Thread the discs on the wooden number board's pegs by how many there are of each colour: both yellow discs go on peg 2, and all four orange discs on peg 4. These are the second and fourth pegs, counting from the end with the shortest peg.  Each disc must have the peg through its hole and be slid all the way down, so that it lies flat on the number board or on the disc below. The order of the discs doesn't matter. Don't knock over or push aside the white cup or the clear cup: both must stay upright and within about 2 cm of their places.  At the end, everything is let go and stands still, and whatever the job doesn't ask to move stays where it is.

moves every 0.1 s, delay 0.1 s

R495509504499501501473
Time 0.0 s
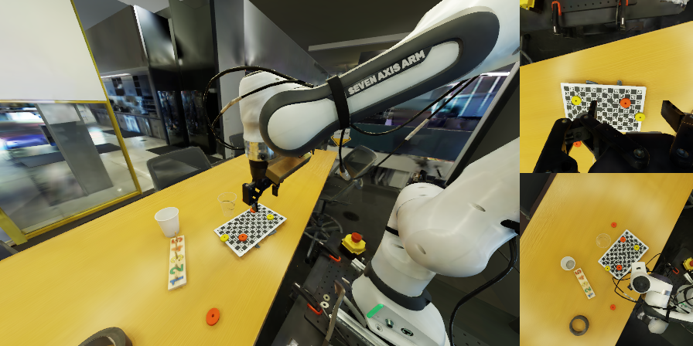C525 R502572349510599510430514430085e602474298

R491518508499501501473
R481535517498503503476
R473550525497505504486
R467562532496506504500
R464570537495507504500
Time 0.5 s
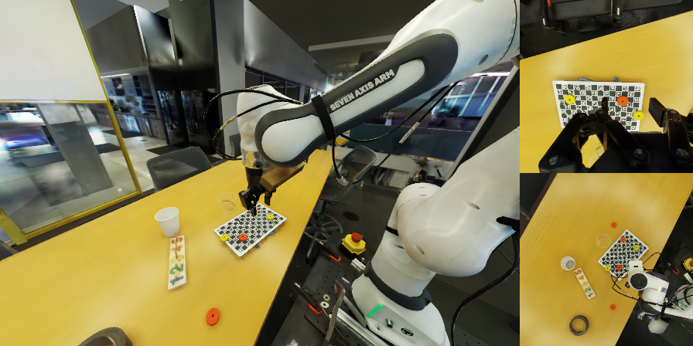C525 R497581352507599508429511431057e596473303

R464569537495507504500
R464566535495506503500
R466557531496505503500
R468550527496505503500
R473541522497504502500
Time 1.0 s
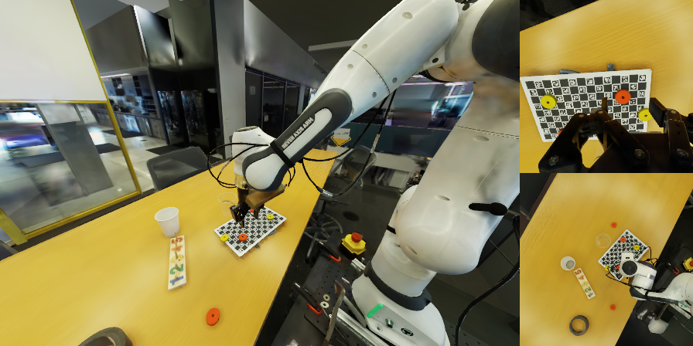C525 R487605362502600502424503435058e576473320

R479535519498503502500
R484526515
R489519511
R492510509
R494504508
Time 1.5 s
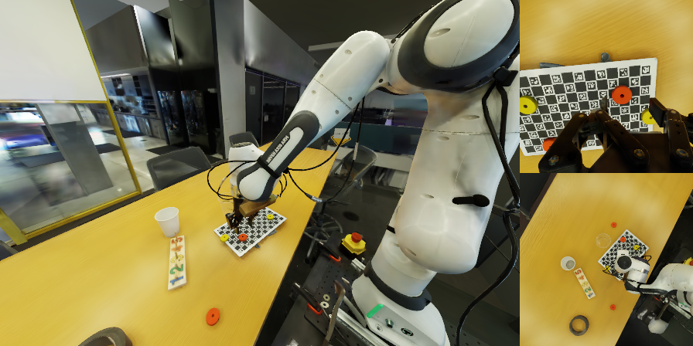C525 R482617366501600498423500437058e566477331

R495500508
R496499508
R497499508
R498500506
R499500505
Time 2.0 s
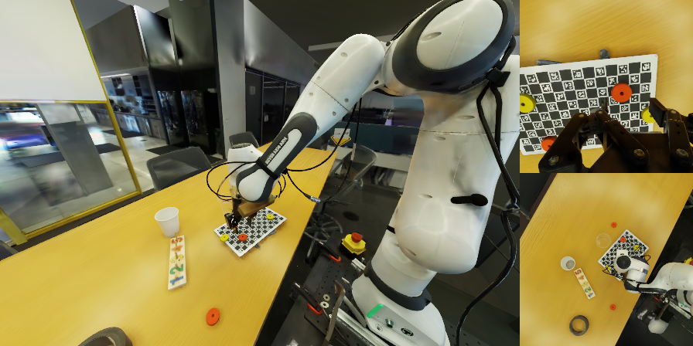C525 R481617367500600499422500437058e565478332

R499501502
hold
hold
hold
hold
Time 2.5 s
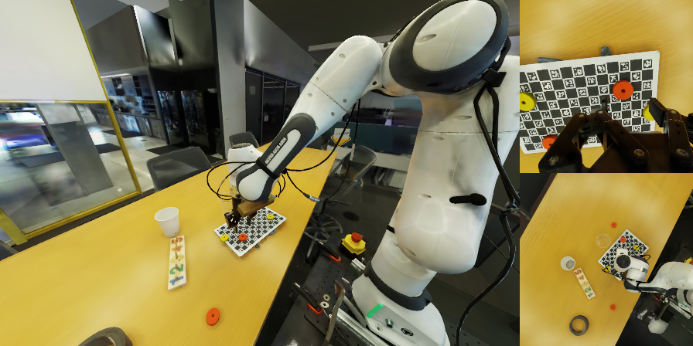C525 R480618368500600499422500438058e564478333

hold
R500507499499500498500
R499515499499500497500
R499522499498500495500
R499527499497500494500
R499526500497500495500
R499524500498501496500
R499519500499500497500
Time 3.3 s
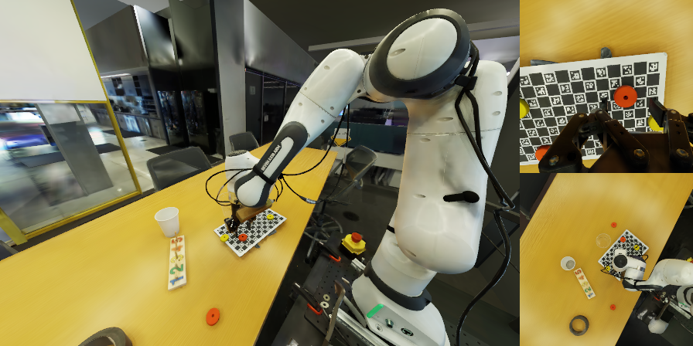C525 R480625368504600498422502438058e560481337

R499515499
R498511498
R498508498
R499504498
R500502498
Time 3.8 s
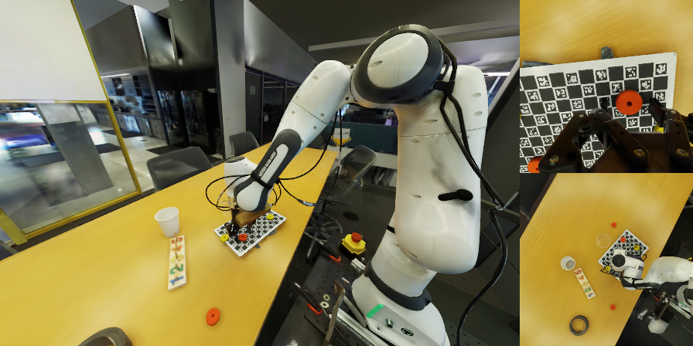C525 R481630368506600497422503438058e557484340

R500500498500500500495
R500500498500500500495
R500500498500500500491
R500500498500500500495
R500500498500500500492
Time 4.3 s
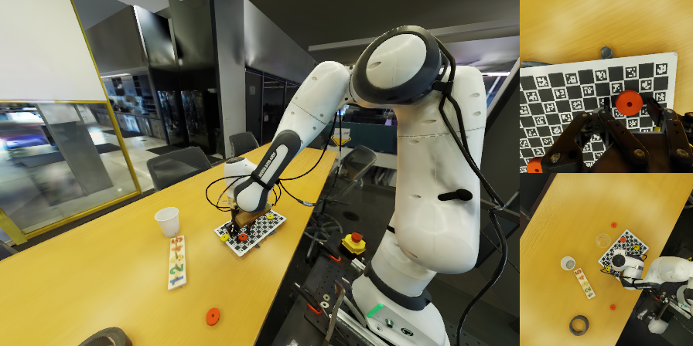C525 R480631368506600496422503438049e556484341

R500500498
R500500498500500500460
R500500498500500500460
R500500498500501500460
R500500499500501500463
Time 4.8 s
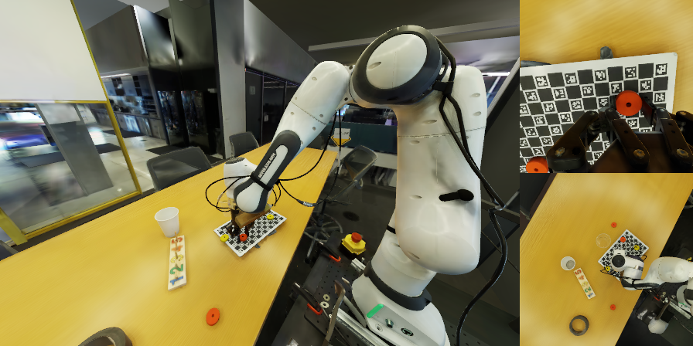C525 R480631368506600497422503437037e556484340

R500500499500501500463
R501500499499500500463
hold
R497491498
R494481498
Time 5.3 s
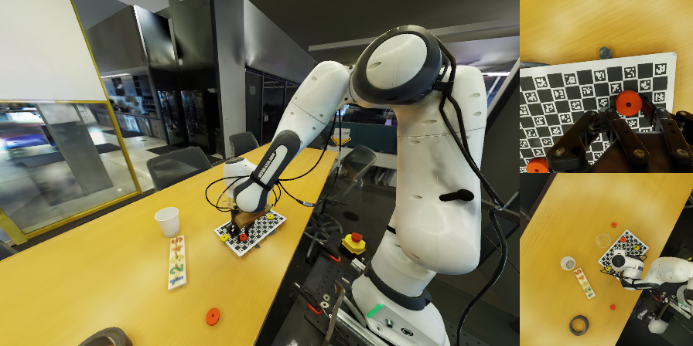C525 R480631368506600497421503438037e556484340

R474472494500499501490
R457464490501499501490
R439462485
R428464482501500500490
R421470482
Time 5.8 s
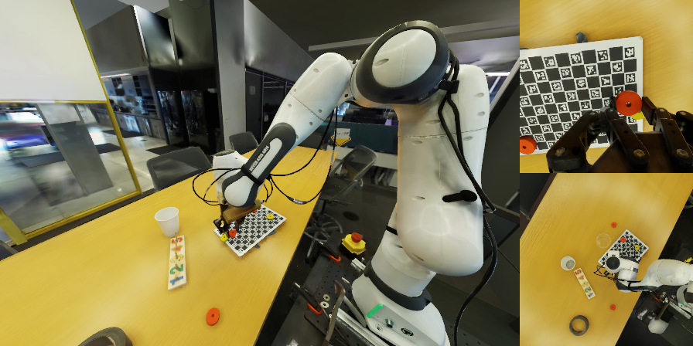C525 R467622365502600498422501438037e554484338

R419478485500501499490
R423486489
R427491493500501499490
R435495497
R441497499
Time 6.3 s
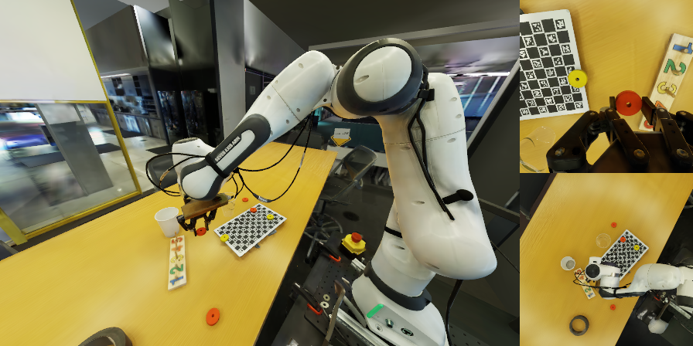C525 R439612357499600499421498439037e544491338

R451501501501501498490
R458503502
R471507504502501497490
R481510506502501497490
R490508509502500497490
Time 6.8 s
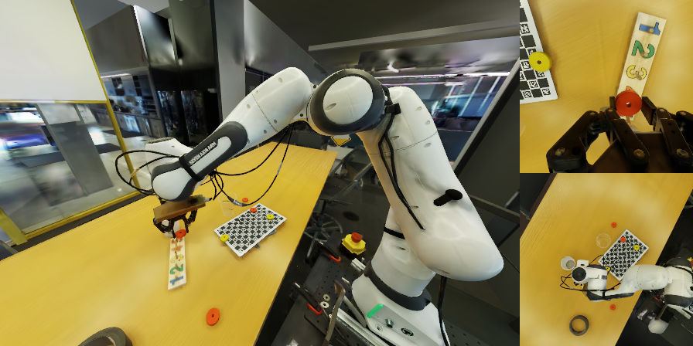C525 R423612354498600498421497439037e534500339

R496504510502500497490
R500501511502500497490
R502498510502500497490
R502498509502500497490
R503498508502500497490
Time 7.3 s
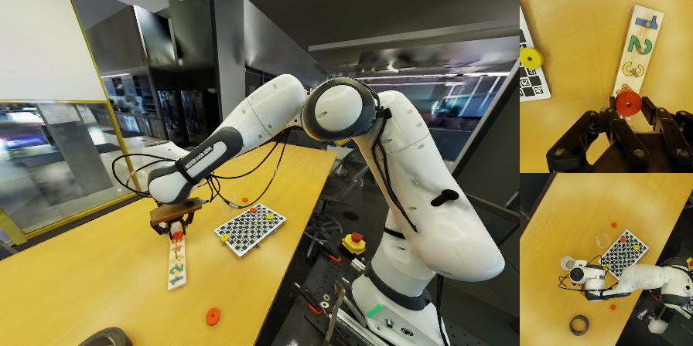C525 R421614355498600498421497439037e532503339

R502499507
R501500505
R500501503
hold
hold
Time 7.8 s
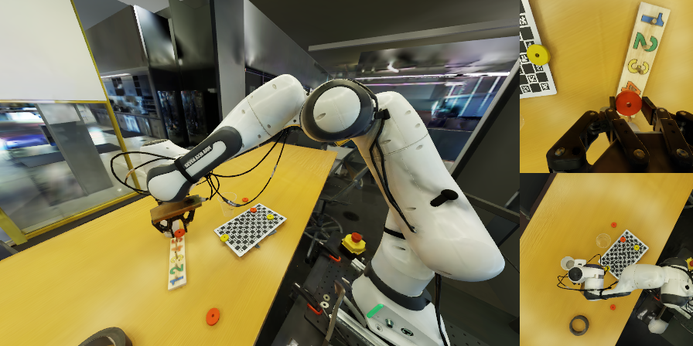C525 R421614357500600500421500439037e532503340

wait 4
R498502497
R496505496
R494509494
R491512493
R489513493
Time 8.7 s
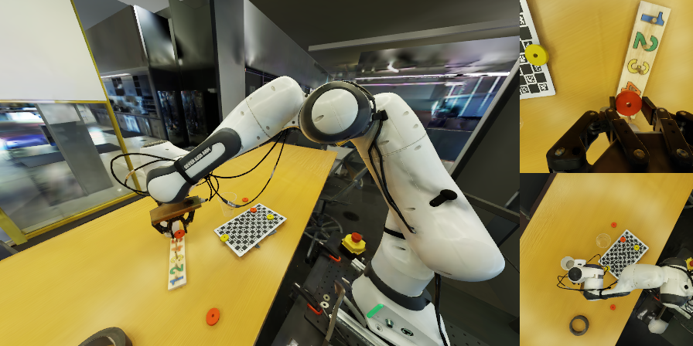C525 R421615356501600500421500439037e531504340

R489513494
R489511496
R490510498
R491508499
R492507500
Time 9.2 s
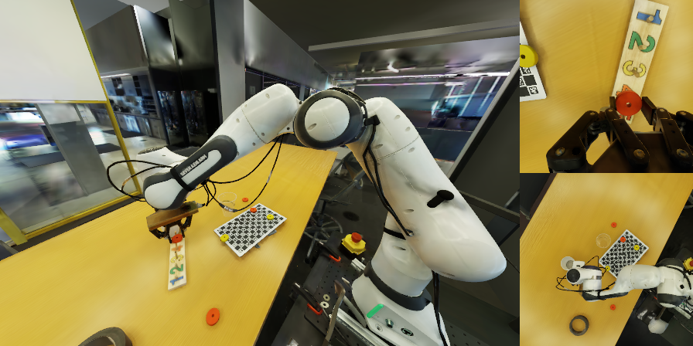C525 R419619355501600499421501439037e528508340

R493506500
R493506500
R494505499
R495505499
R495505499
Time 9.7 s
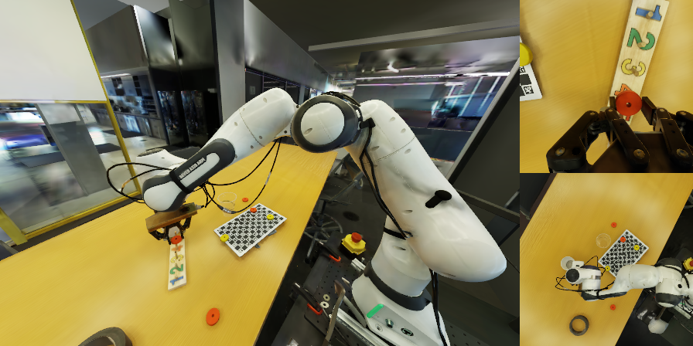C525 R418621355501600499421500439037e527509340

R495504499
R495504500
R496504500
R496504500
R497503500
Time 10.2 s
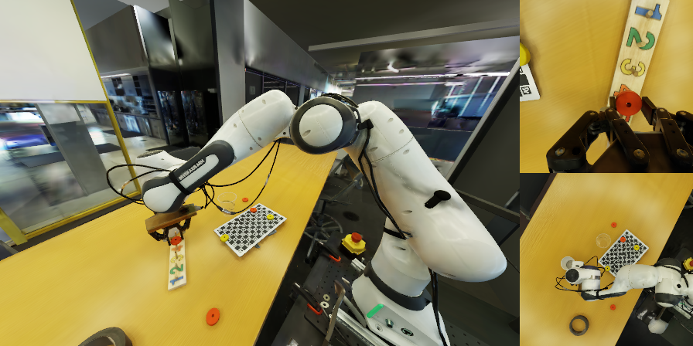C525 R417622355501600499421500439037e527510340

R497503500
R497503500
R497503500
R497503500
R497503500
R497503500
R497503499
R498503500
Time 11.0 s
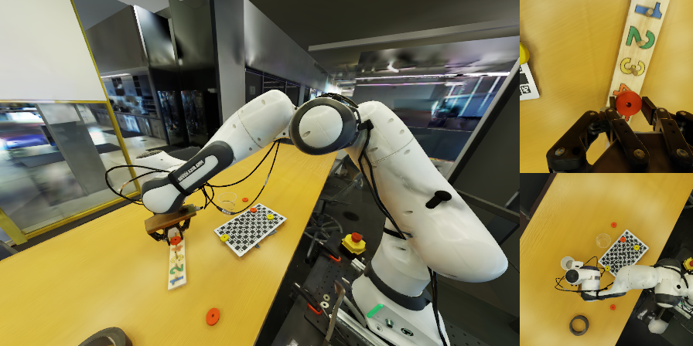C525 R417622355501600500421501439037e526510340

hold
R500490501
R500481500
R503480499
R509480497
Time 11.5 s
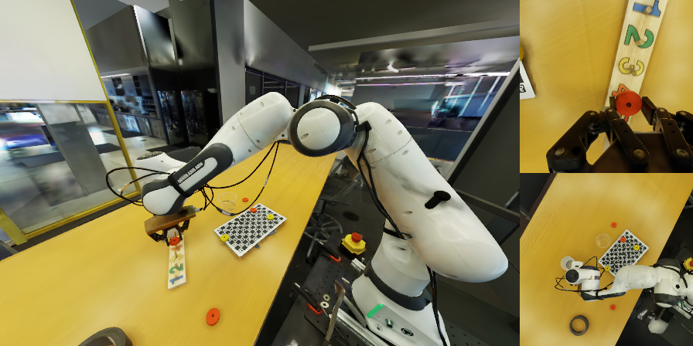C525 R415623355499600500421500439037e526511340

R514484495
R518487494
R518491494
R516493495
R513495496
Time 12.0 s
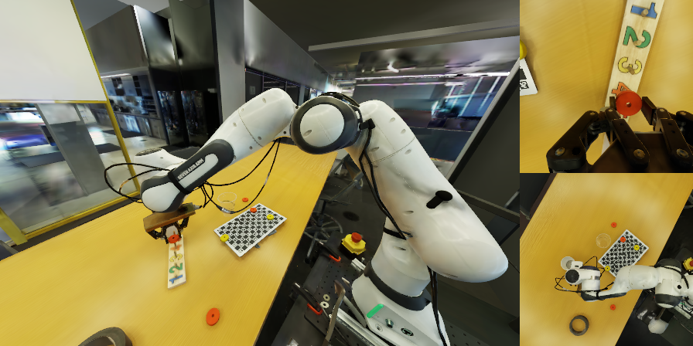C525 R415620355499600501421499439037e527510339

R510496496
R509497497
R508499497
R507500497
R506502497
R505502498
R504503498
R503502498
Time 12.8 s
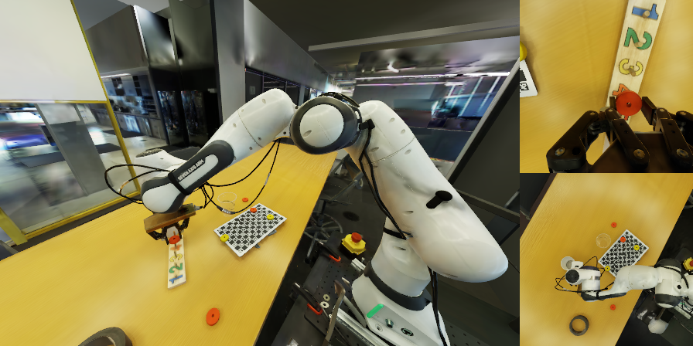C525 R416621355499600500421500439037e527510339

R502502498
R502502499
R501501499
R501502499
R501503499
R502503499
R502503499
R502503499
R502503499
R502503499
R502503499
R502503499
R502503499
R502496499
R502489499
R503487499
R504485500
R505485500
R506485501
R506486501
R505487501
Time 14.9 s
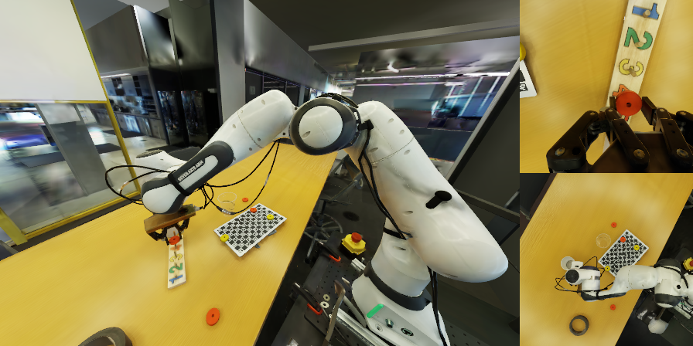C525 R415621355499600500421500439037e526510340

R503489501
R502490502
R501492502
R500494501
R499495501
R499496501
R499496501
R499496500
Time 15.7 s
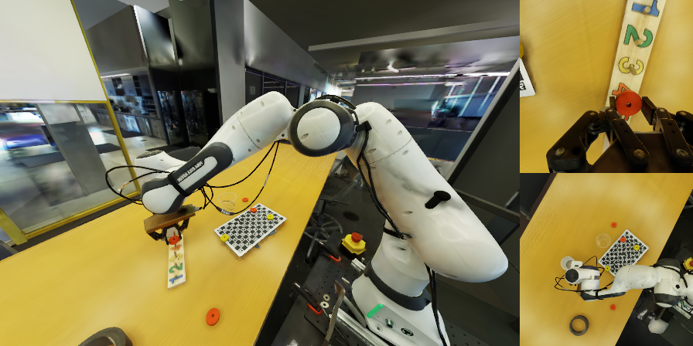C525 R415622356499600500420499440037e526511340

R499495500
R499495500
R500494500
R500494501
R501494501
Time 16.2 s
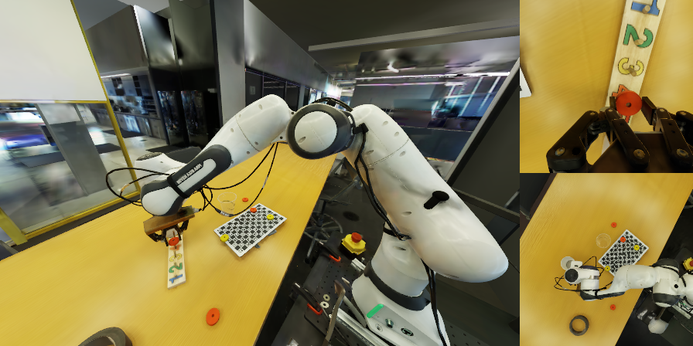C525 R414624355499600500420499440037e525513340

R501494501
R501493501
R501493501
R501492501
R501491501
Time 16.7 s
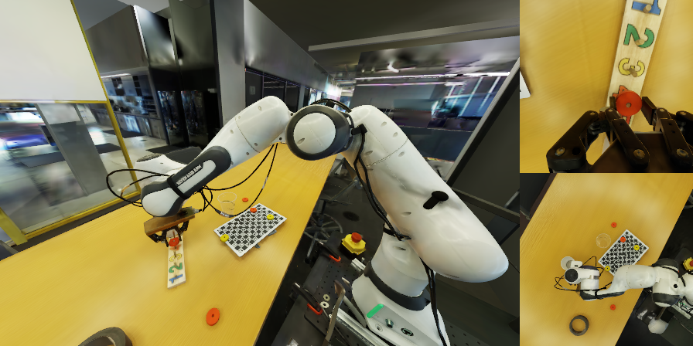C525 R414625356499600500420499440037e525513340

R500491501
R500491501
R501492501
R502493500
R502495500
R503497500
R503498500
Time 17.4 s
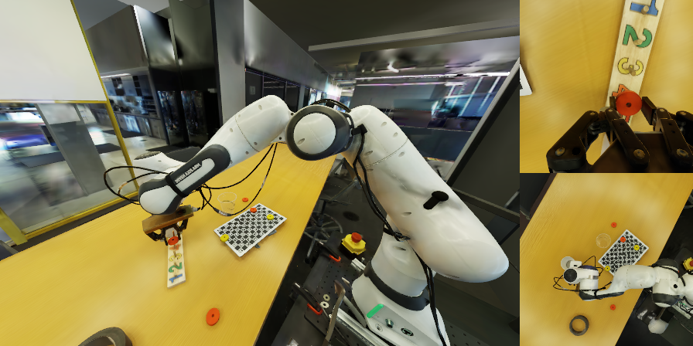C525 R414623356500600500420500440037e525513340

R503498500
R503498500
R502498499
R502499499
R502500499
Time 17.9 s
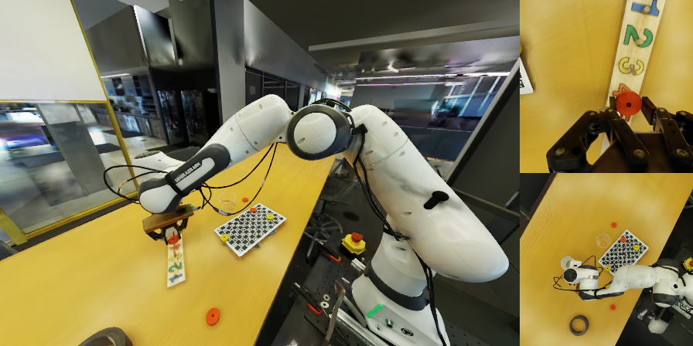C525 R414623356500600500421500439037e525513340

R502501499
R502501499
R502501499
hold
hold
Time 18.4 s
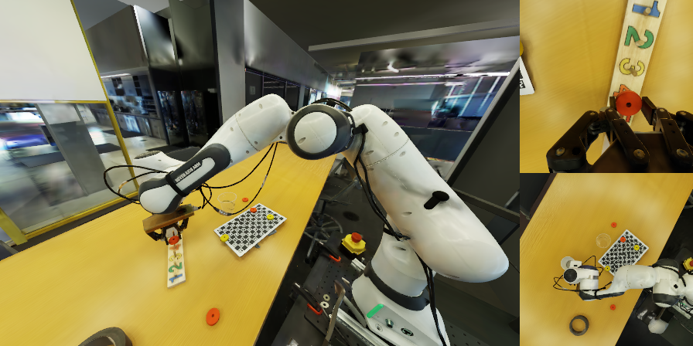C525 R414623356501600500421501439037e525513340

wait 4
R497504500
R495507500
R494509500
R494512500
R494516500
R493517499
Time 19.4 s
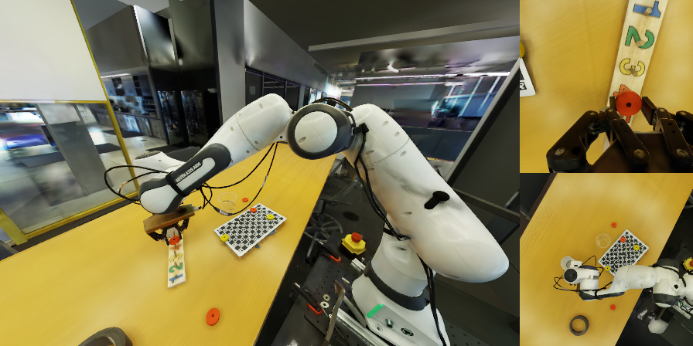C525 R415623356501600500421501439037e525513340

R493518499
R492519499
R492517500
R492517500
R492517500
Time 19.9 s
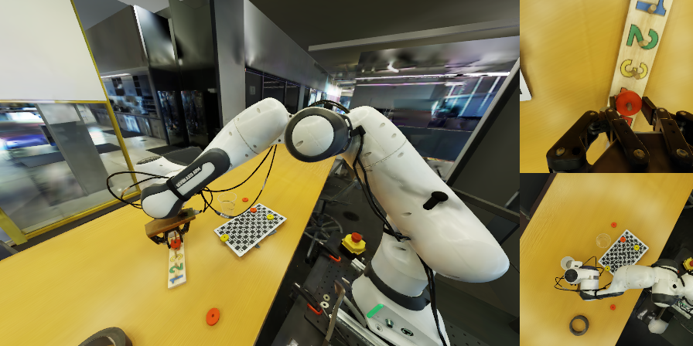C525 R416627355502600500421501439037e524514340

R492516500
R492516500
R492513500
R492511500
R492509501
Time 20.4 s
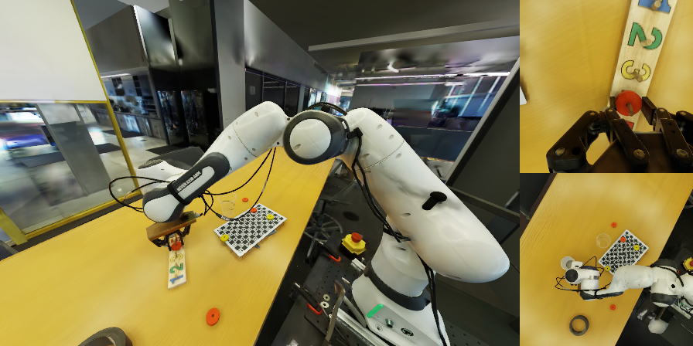C525 R416630355502600499421501439037e523516340

R492508501
R493506501501500501517
R494504501501500501517
R494502502501500501517
R495500503501500500511
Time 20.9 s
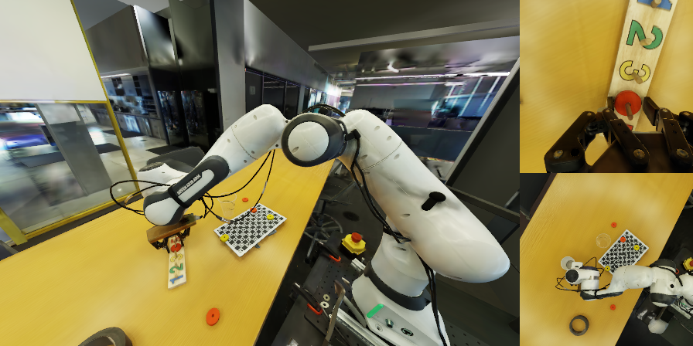C525 R415632355501600499421500439048e523517340

R497499503
R499499502
hold
R502499499
R503499499
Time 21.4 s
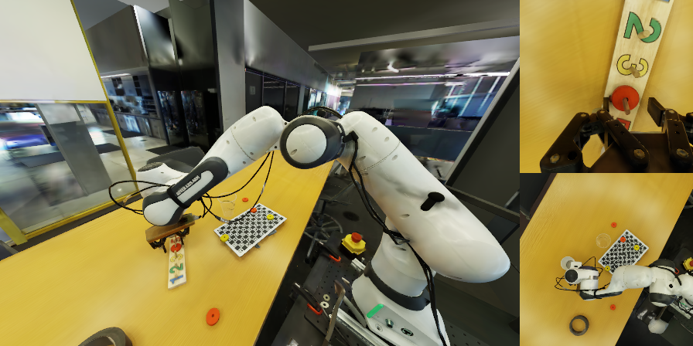C525 R413632356499600500421500439054e522518340

R503499499
R503499499
R502499500
hold
hold
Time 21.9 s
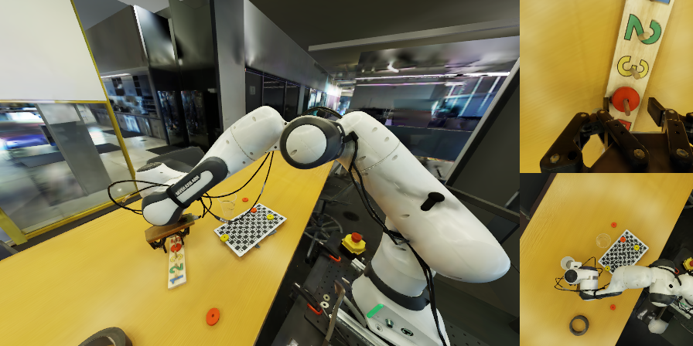C525 R413632355501600500421501439054e522518340

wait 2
R501488500
R501477500
R511463489
R523452477
R543458457
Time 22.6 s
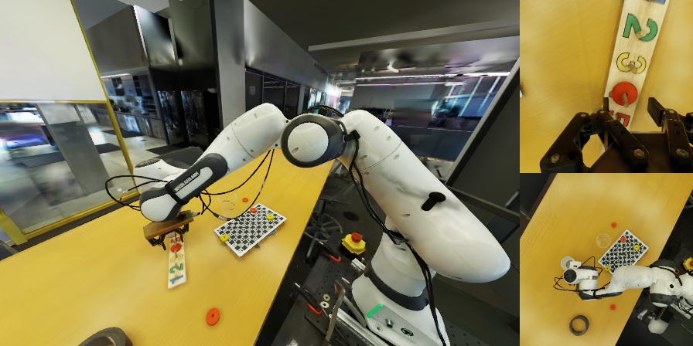C525 R413627356500600501421501439054e523515339

R563469442
R577483432
R583492430
R586497431499500502500
R587498433
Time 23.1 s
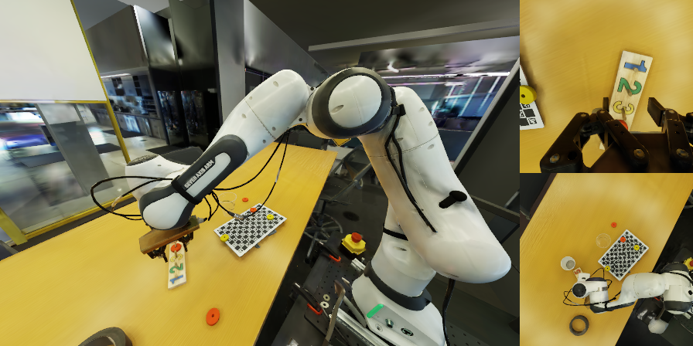C525 R429619335503600501421503438054e534499333

R583498438
R578497442499500503500
R569498451499500503500
R561499457499501503500
R550502466499501503500
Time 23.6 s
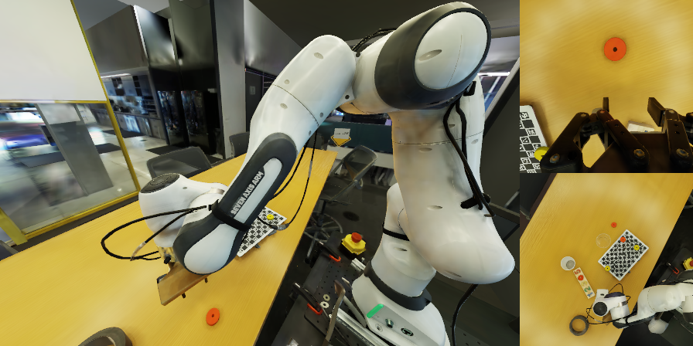C525 R453621312503600501422503437054e546486324

R541504472499501503500
R530506481499501503500
R522507488498501503500
R514504494498501504500
R509501497499501504500
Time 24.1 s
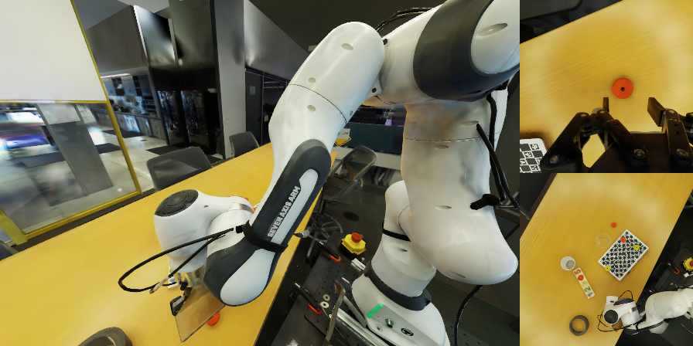C525 R464624303503600501422503437054e551483320

R506498498499501503500
R505497499499501503500
R505496499499501503500
R505496499499501503500
R506496499
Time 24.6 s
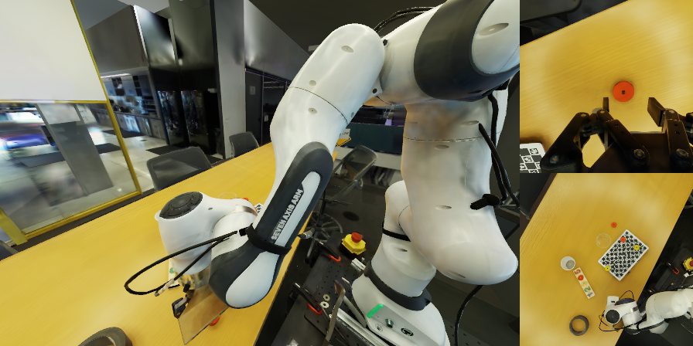C525 R465625303502600501422502437054e551482320

R505497500
R504498500
hold
hold
hold
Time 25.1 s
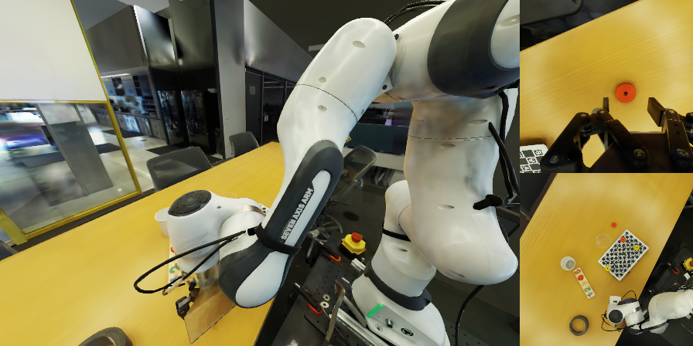C525 R467624303500600500421500438054e553481319

R498501500
R498501500
R498501500
R498501499
R498501499
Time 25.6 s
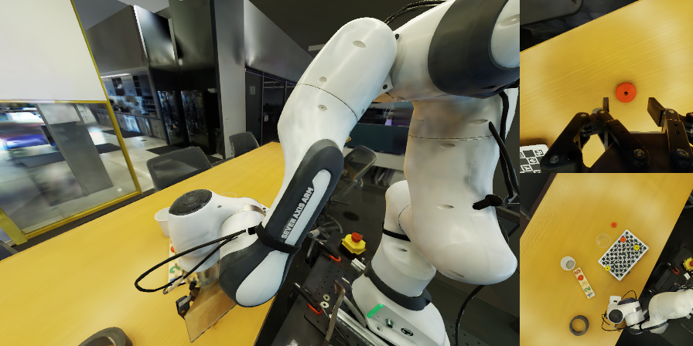C525 R467624303500600500421500438054e554481320

R498501499
R498501499
R498501500
R498501500
R498501500
R498502500
R499502500
hold
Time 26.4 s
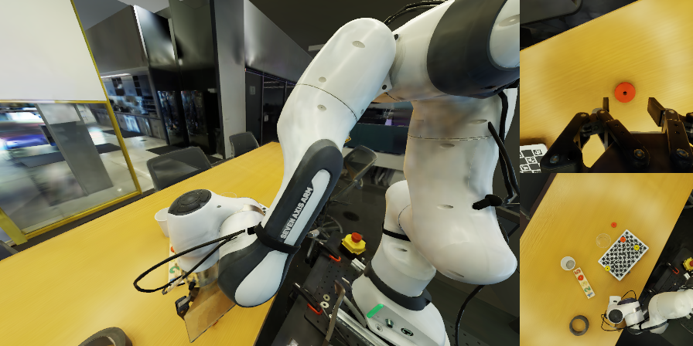C525 R466624303500600500422500438054e553481320

hold
hold
R499507500
R498515499
R497522499
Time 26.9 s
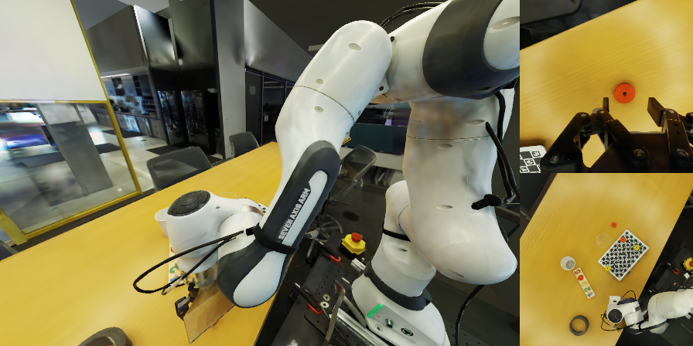C525 R466625303501600499422500438054e552482320

R497526500
R497524501
R497522501
R496516501
R496511500502501502500
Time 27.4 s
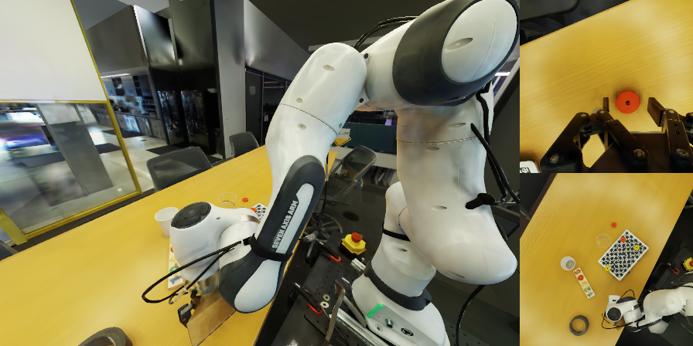C525 R466632302502600498422500437054e547485322

R497506500503501502500
R499503500503501502500
R499501500503501502500
R499501500503501502500
R499501501502501501493
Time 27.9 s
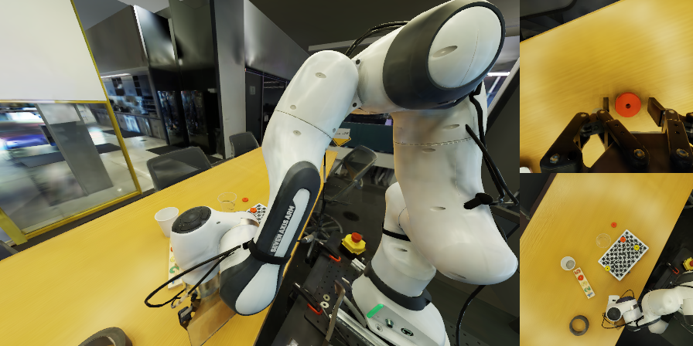C525 R466634302502600498422500437054e545486322

R499501502502501501493
R500501501502501501491
hold
R501500500501500501460
R501500500500500500460
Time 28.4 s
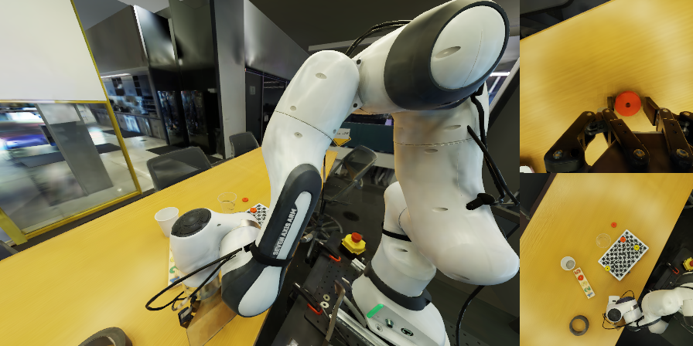C525 R466635302500600500422500438042e545486322

R501500501500500500460
R502500501500500500463
R502500501500500500463
R502500501500500500463
R502500501
R502500501
R502500501
R502500501
R502500501
R502500501
R502500501
R502500501
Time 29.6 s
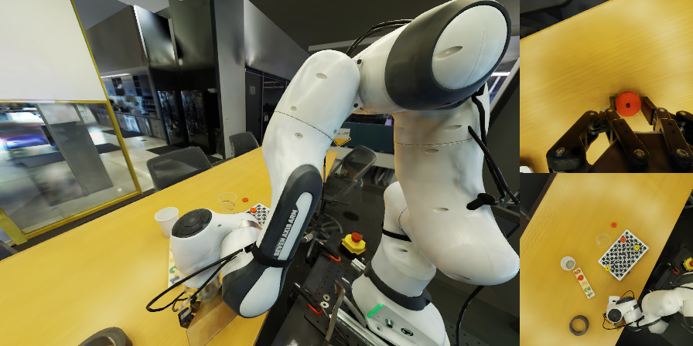C525 R466635302500600500422500438037e545486321

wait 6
R497491503
R494481506
R479472522
R465465535
R450463548
R440465554
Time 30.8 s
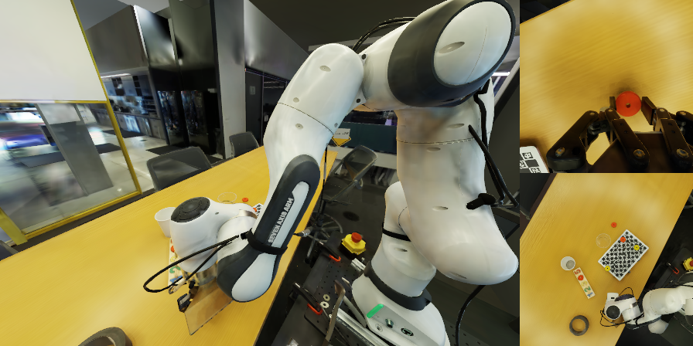C525 R463631308499600501421500438037e547485322

R436470556
R433477555497500498490
R433484551497500497490
R434489548496500497490
R437493543496499498490
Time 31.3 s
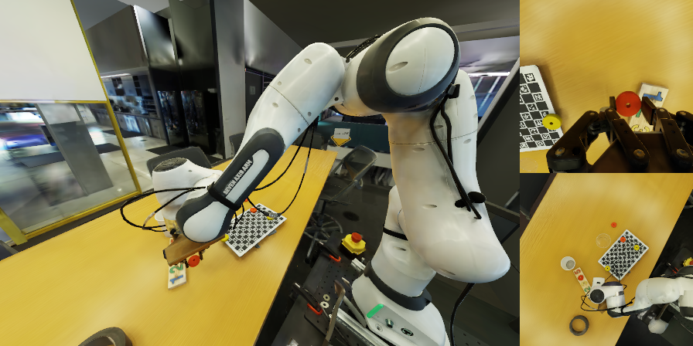C525 R442617334498600504421501439037e544489330

R440495539496499498490
R446497533496499498490
R451499529496499498490
R457502523496499498490
R462505519496499498490
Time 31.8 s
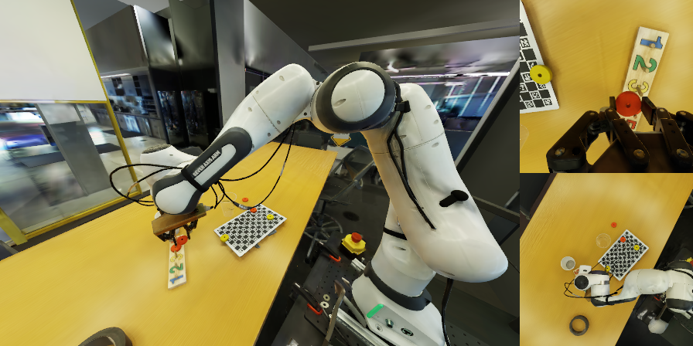C525 R426615351499600503420501440037e535498336

R470510511496499498490
R477513504496499499490
R483513499496499499490
R486511496497498499490
R487508496497498499490
